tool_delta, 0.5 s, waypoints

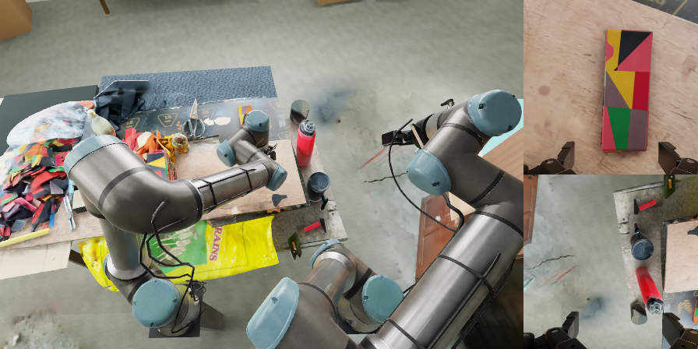R 382 622 461, -1 89 46, -100 -1 0, 87. L -16 971 577, 0 100 -1, 88 1 48, 87. Camera 1046, 0 86 50, 100 0 0

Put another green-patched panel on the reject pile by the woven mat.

R500500500500500500501 L494516547500500502501
